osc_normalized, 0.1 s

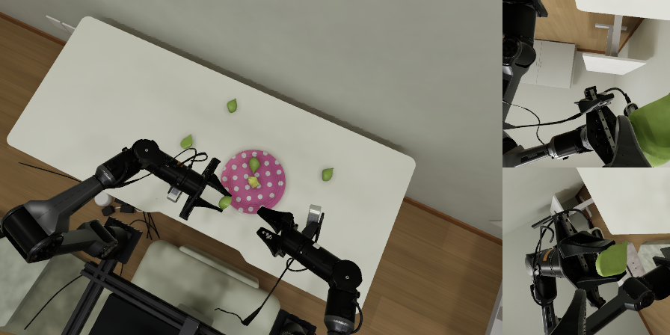R 248 -77 353, 12 94 -32, -46 -24 -85, 81. L 247 40 331, -5 -91 -42, 99 0 -12, 35. Camera 234 -54 1097, 16 8 -98, 46 -89 0

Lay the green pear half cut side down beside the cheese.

[0.084, -0.045, -0.086, -0.097, -0.001, 0.032, -0.65, 0.044, 0.007, -0.075, 0.077, -0.170, -0.152, 0.44]
